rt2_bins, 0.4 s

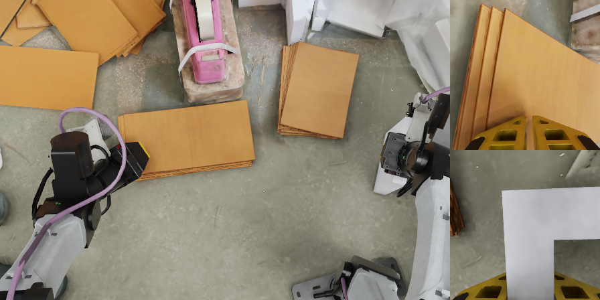R 202 -376 95, 28 -17 -94, -51 -86 0, 21. L 344 73 37, 44 -58 -69, 4 -75 66, 4. Camera 100 -26 953, 22 -6 -97, -27 -96 0

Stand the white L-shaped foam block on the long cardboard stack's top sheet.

0 124 142 150 128 129 128 221 128 128 128 128 128 128 247
